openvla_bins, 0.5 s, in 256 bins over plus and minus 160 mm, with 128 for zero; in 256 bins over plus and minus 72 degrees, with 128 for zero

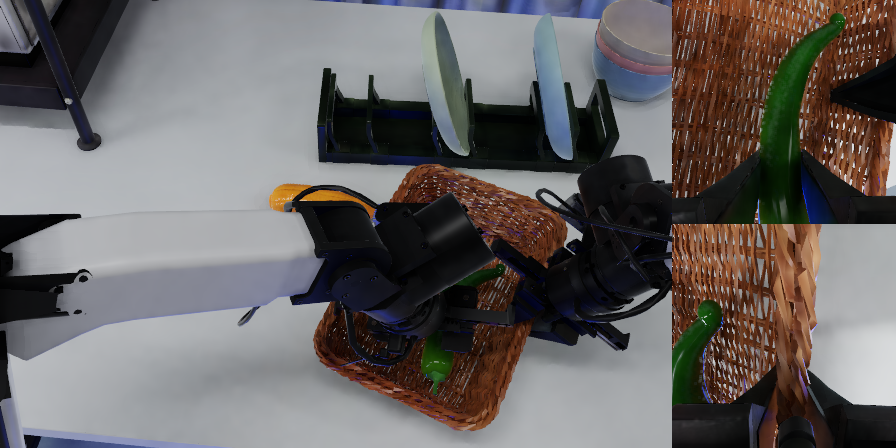R 186 105 713, -44 44 78, 79 60 11, 9. L 108 107 681, 41 34 85, 89 3 -45, 24. Camera 711, -1 -60 -80

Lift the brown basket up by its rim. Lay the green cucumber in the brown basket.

128 128 127 128 128 128 0 132 134 140 128 128 128 0
